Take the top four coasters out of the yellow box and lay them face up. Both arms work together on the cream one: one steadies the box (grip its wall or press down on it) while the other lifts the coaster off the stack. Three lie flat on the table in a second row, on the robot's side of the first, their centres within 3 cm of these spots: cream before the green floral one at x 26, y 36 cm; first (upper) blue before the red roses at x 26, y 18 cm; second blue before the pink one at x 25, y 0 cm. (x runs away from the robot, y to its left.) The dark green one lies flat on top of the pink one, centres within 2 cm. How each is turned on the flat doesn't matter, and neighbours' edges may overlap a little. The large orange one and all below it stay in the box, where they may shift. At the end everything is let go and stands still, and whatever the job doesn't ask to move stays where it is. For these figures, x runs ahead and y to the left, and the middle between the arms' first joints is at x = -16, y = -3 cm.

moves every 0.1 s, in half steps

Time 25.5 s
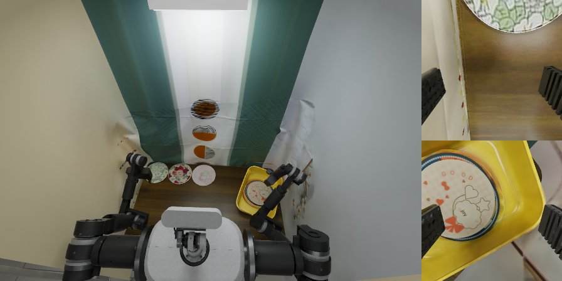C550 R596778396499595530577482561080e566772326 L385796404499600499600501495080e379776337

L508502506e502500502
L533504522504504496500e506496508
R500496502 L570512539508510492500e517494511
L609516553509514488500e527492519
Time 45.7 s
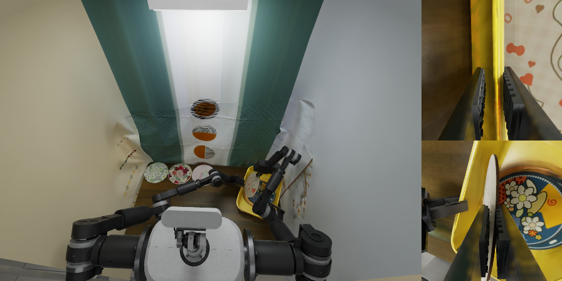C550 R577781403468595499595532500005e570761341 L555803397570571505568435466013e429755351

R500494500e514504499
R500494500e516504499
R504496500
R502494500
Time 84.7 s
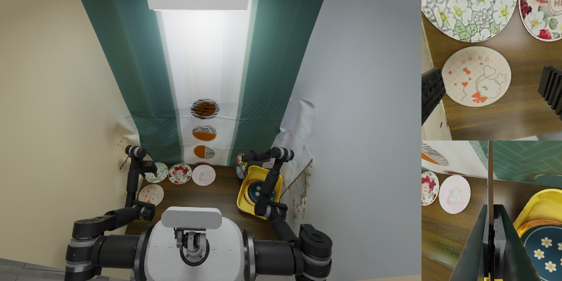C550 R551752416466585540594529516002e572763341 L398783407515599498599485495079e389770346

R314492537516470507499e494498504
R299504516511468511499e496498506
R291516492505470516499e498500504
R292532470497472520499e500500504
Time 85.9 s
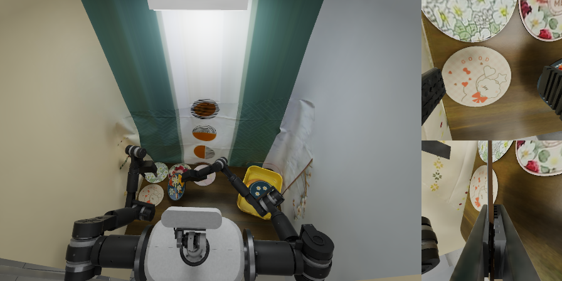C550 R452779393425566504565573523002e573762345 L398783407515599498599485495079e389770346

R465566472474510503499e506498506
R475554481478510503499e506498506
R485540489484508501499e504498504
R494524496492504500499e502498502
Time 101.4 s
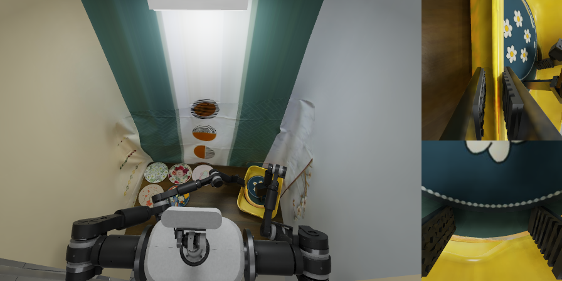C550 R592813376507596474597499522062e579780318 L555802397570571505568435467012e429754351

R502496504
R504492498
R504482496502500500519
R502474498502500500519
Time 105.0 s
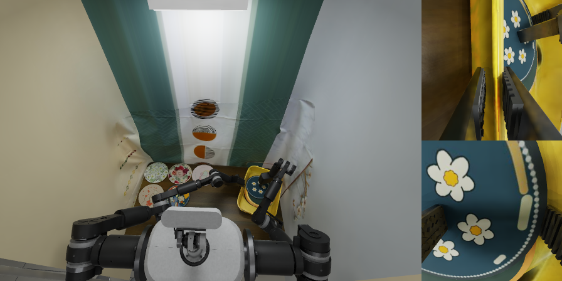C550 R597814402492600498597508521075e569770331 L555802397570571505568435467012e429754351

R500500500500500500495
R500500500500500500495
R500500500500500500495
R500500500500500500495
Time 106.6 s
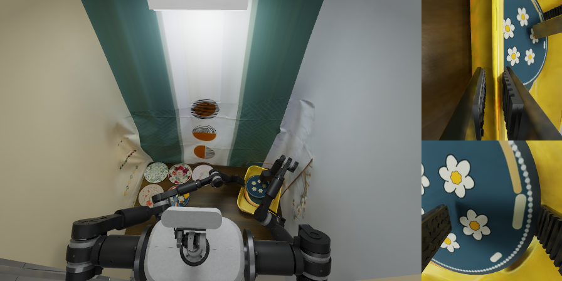C550 R597807402490599495597511519069e572768334 L555802397570571505569435467012e429754351

R496476500494500502500
R494472502494500504500
R494478502494500502500
R494478502494500502500
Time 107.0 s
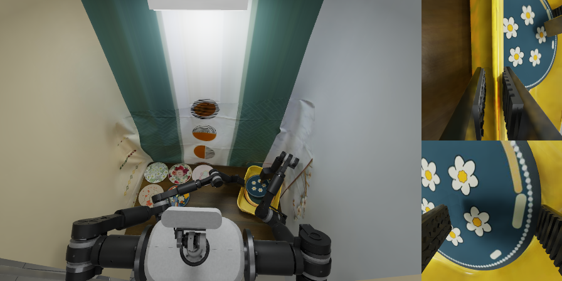C550 R596802402488599490597514518069e574765338 L555802397570571505569435467012e429754351

R490474500494500504500
R488472501494500504500
R492482502494500504500
R490482502498502504500
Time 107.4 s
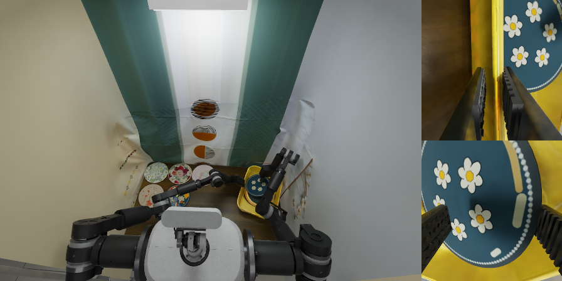C550 R594797402485598487597517517069e574762341 L555802397570571505569435467012e429754351

R486476501498502504500
R482474501498504506500
R488486503
R486486503500500504500e506498504
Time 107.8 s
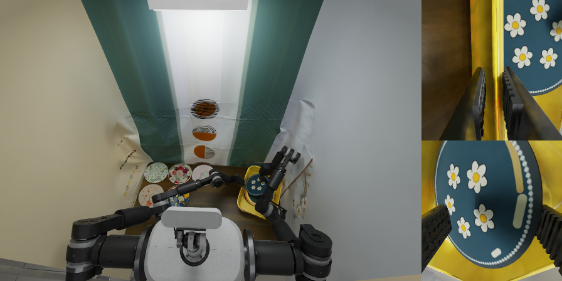C550 R592793403481597487597520514069e573760343 L555802397570571505569435467012e429754351

R482482501500502506500e504498504
R482480499498504506500
R482478501500506506500
R478478503504506508500
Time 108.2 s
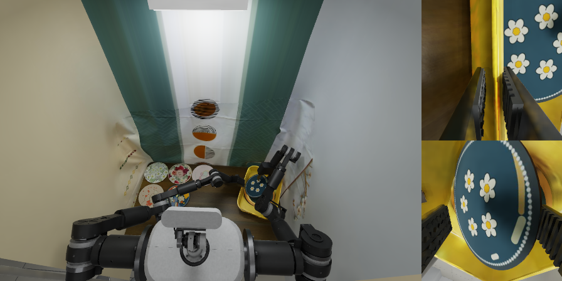C550 R587790402476596487596525511068e573760344 L555802397570571505569435467012e429754351

R478480503506506508500
R478482501506508508500
R476484501504510508500
R474484501504508510500
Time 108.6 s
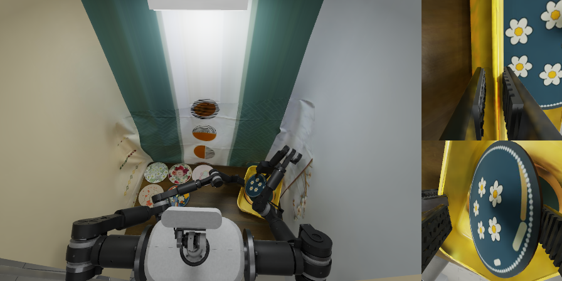C550 R583785403470595492595531507068e569759343 L555802397570571505569435467012e429754351

R482490501504506506500e500506494
R490494500e506510492
R496498498502502498500
R494498500
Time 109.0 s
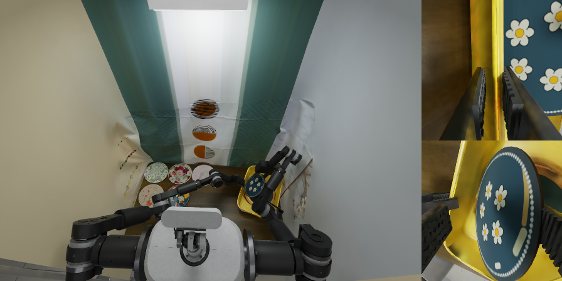C550 R580784403468595495595532505068e569760343 L555802397570571505569435467012e429754351

R494500500
R496498500500502500500
R496498500
R496498500502502500500e510508494
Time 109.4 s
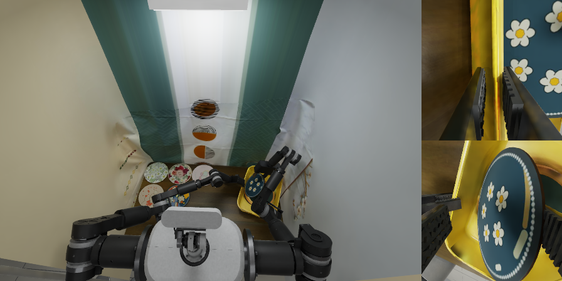C550 R578784403468595496594532504068e568760342 L555802397570571505569435467012e429754351

R494498500e514510493
hold
R498498500502502500500
R496498500
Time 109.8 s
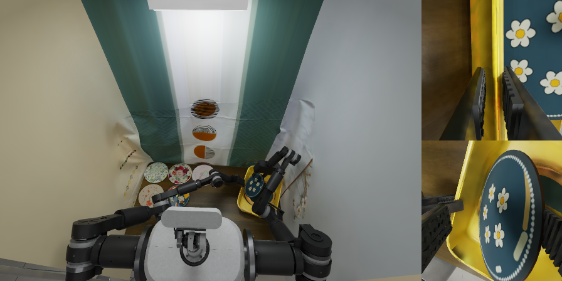C550 R578783403468595498595532504068e569761341 L555802397570571505569435467012e429754351

R496498500
R496498500500502500500
R496498500
R496498500e512508495
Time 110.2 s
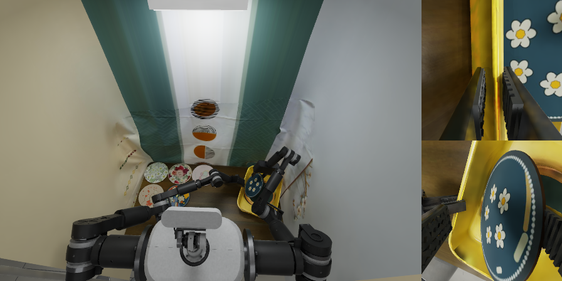C550 R577783403468595498595532503068e568761341 L555802397570571505569435467012e429754351

Re512508495
R504502500
hold
hold
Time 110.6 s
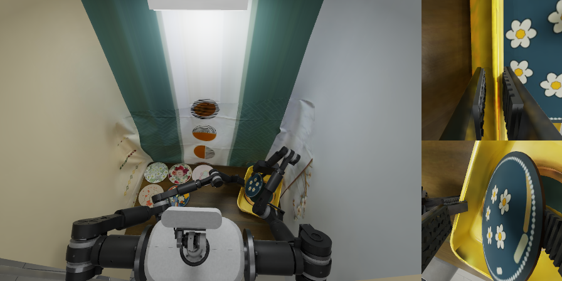C550 R576782404467595498595533503068e570762341 L555802397570571505569435467012e429754351

R502500500502502500490
hold
R500500500500500500460
R500498500500500500460
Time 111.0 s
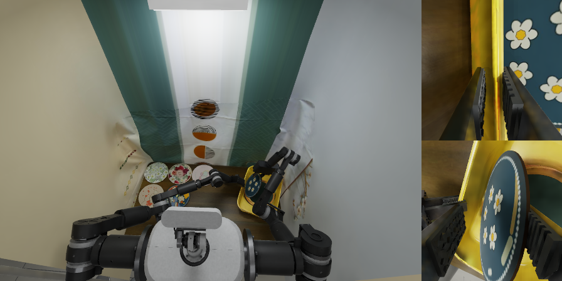C550 R577783403468595499595532502036e570762341 L555802397570571505569435467012e429754351

R500496500500500500460
R500494500500500500474
R500494500500500500489e514504499
R500494500e516504499
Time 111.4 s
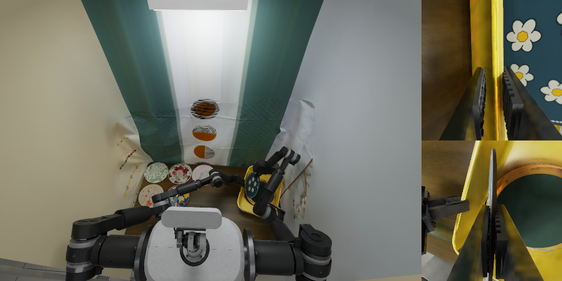C550 R576782403467594498594533501004e571762341 L555803397570571505569435468012e429754351

R504496500
R502494500
R502484498504502500500 L498498500500500500514
R500474496508506500498 L498498500500500500514
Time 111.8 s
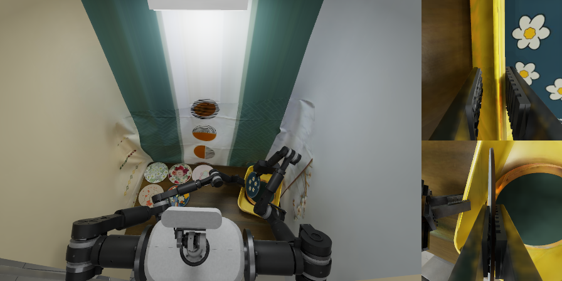C550 R577779403468595500595532501003e571762341 L555803397570571505569435468022e429754351

R500470496508508500498 L498498500500500500508
R500472496508508500499 L498496500
R500472496508508500499 L496494500
R500480496506506500499e506504498 L498496500e502508490
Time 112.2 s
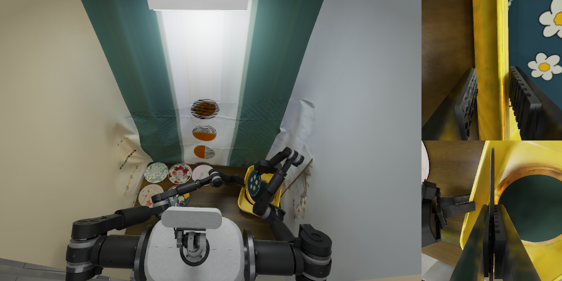C550 R577774402468594507595532498002e570762341 L554803397570572505569435468026e428755351

R500478496506504500499e508504498 L496494498500500500520e502510490
R502476496508506500499 L492488498500498500520
R500474496508508500499 L494486498500500498507
R500476496508506500499 L494488498
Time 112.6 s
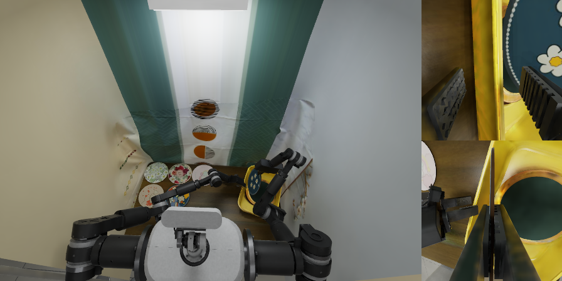C550 R577769401469594514595532495002e570762340 L553801396570571505569435468046e428756350

R500478498506506500499 L492490500
R500480498506506500499 L494490500
R500482498504504500499e510502500 L494492500
R500480496506504500499e512502499 L494488498500498500534
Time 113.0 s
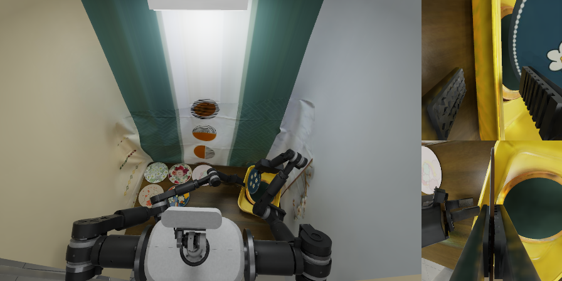C550 R576765401469593518594532493002e570762340 L552799396570571505569435468053e426757351

R504476496508506500499 L492484500500498500534
R502472494508508500499 L490482500500500500518
R500470494508508500499 L490482500
R500470496508508500499 L490480500e498504496
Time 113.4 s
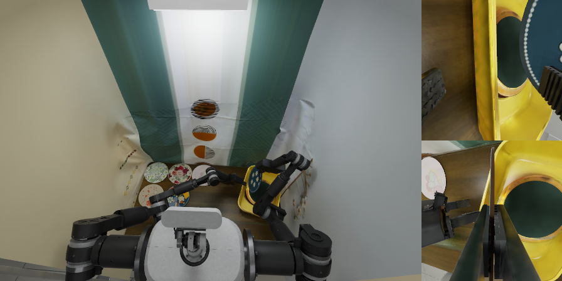C550 R577760400471592525594532490002e570762341 L550796396570572505569435468080e425757351

R500478498506506500499 L494484500e500504496
R498490500e512502499 L498494500
Re514504499
R504500498
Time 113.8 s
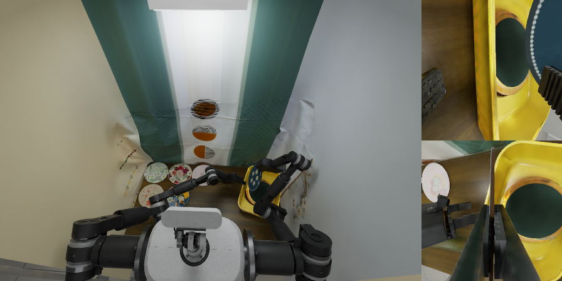C550 R576757400471592528594533489002e571762341 L549795396570571505569435468080e425757351

hold
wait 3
L492498502e496502500
L467500512496498502500e486508499
L431500523490496506500e472518497
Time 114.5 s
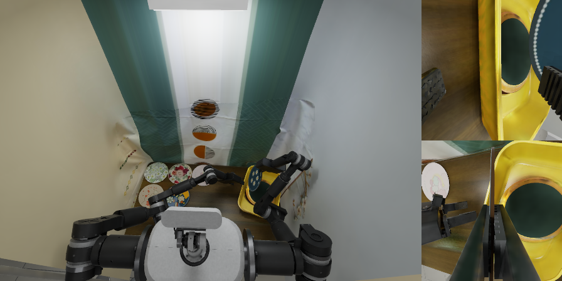C550 R577757399471592527594533489002e571762341 L547794397569572505570435469080e423758351

L396498535486492507500e458524494
L366496541486490507500e443532491
L336498542486490509500e433536485
L312496541487490511500e429536483
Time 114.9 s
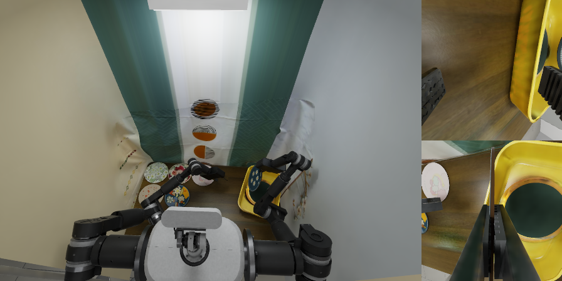C550 R577757399471592527594533489002e571762341 L520793404564577501575437479080e413764349

L296494536487490511500e425534480
L287492524489490511500e425532478
L284490513491490512500e427530474
L294490502493490512500e431524473
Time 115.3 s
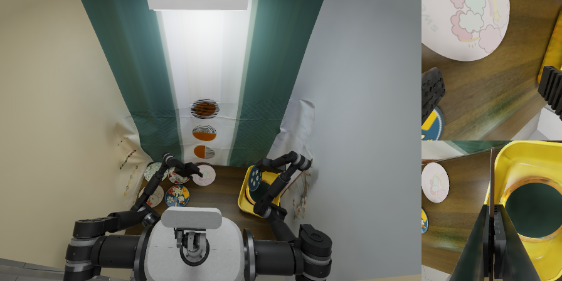C550 R577757399471592527594533489002e571762341 L471791408556583497582444490079e396771344

L315488493494490510500e439520475
L343488486496492510500e449516476
L383490484498494508500e461510484
L431494491e475506489
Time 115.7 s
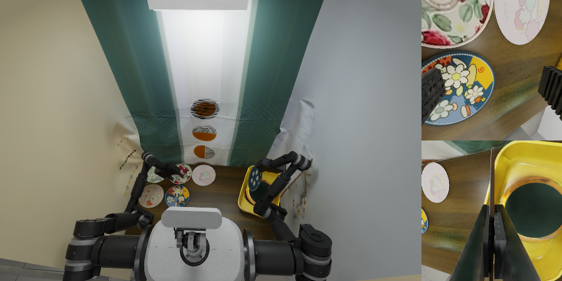C550 R577757399471592527594533489002e571762341 L443789406551586497586449496079e387774340

L474500497e490502496
L494500498
hold
hold
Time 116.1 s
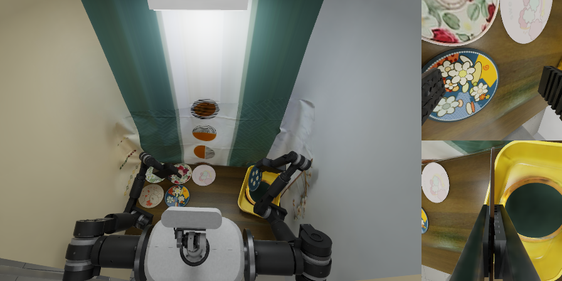C550 R577757399471592527594533489002e571762341 L441789405551586497586449496079e386775339

hold
R492502504500498500499e500500500
R471504515502492500499e498504496
R439510527506484502499e496508492
R406516535506476504499e495510488
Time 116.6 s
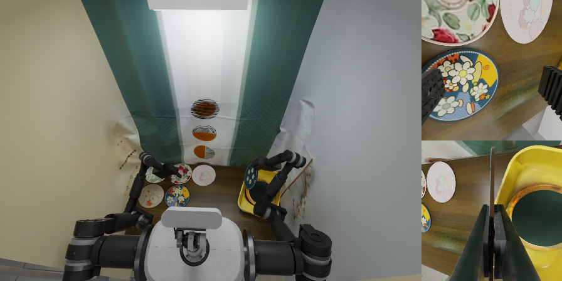C550 R568758404468591528594534497002e571763340 L441789405551586497586449496079e386775339

R375526530502472506499e495512486
R351534521500468510499e493514484
R332542504497468516499e493516482
R321550483489470521499e495518480
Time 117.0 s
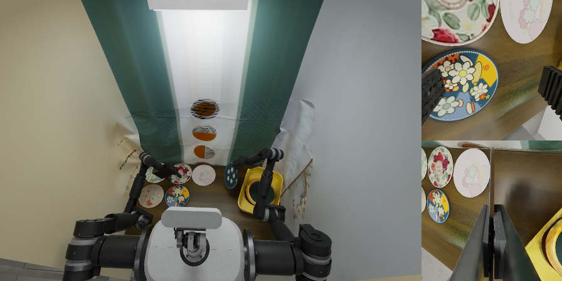C550 R535764407453586520588544517002e570766337 L441789405551586497586449496079e386775339

R324558463481472523499e495518482
R335560448477476523499e495516482
R353558437473482521499e497516482
R375552434471488517499e497514484
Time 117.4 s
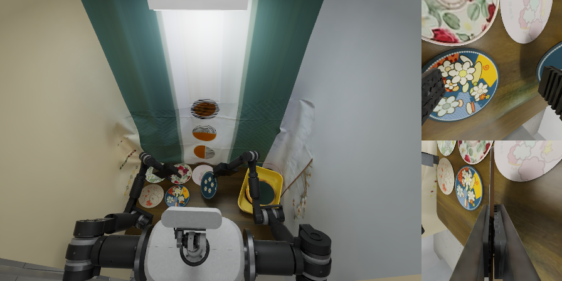C550 R505774399438579500577560521002e569769334 L441789405551586497586449496079e386775339

R403544441473492513499e499512488
R432534453479494511499e500508490
R461522472488496507499e500506492
R485510489e500502496
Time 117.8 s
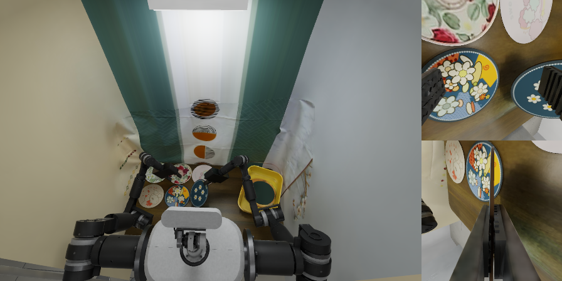C550 R489781389432572486571569515002e569771332 L441789405551586497586449496079e386775339

R498502498
hold
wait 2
R500512498
R500524498
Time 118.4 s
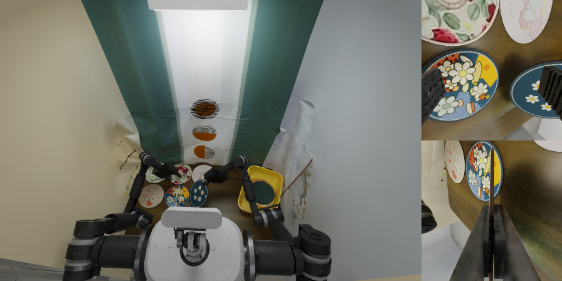C550 R489782389432572486570569515002e569772331 L441789405551586497586449496079e386775339

R500530498498502498499
R500530498
R500518498
R500518500
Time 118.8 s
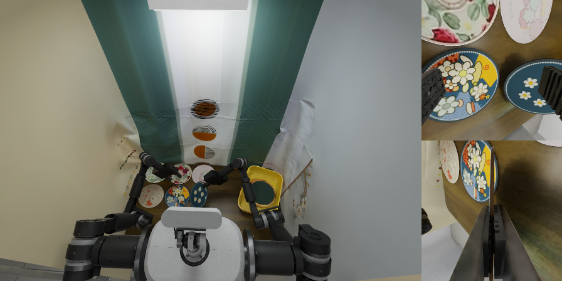C550 R488787388432572486571569514002e570773329 L441789405551586497586449496079e386775339

R500524500
R500520498e516506497
R506516500500500500514e518504499
R512520503500500500512
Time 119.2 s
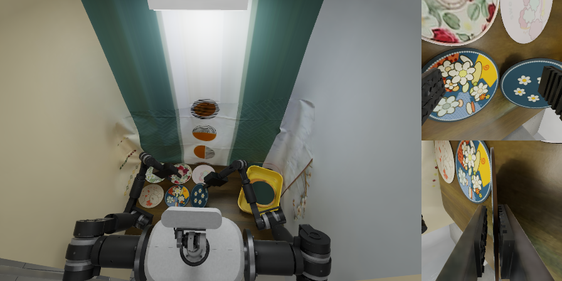C550 R489791388432572485571569514012e572774328 L441789405551586497586449496079e386775339

R514522503500500500522
R516524503500500500516
R516524503500500500506
R512518501
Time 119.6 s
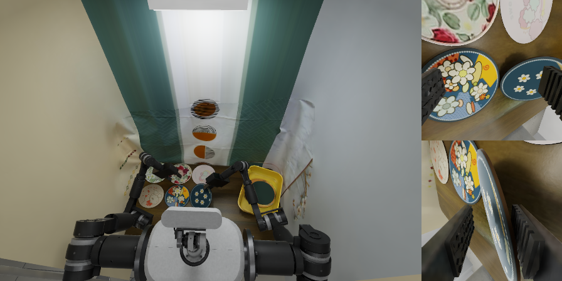C550 R492795389432572486571569514031e574775327 L441789405551586497586449496079e386775339

R510520502500500500518
R510524502500500500518
R512528501500500500506
R510526502
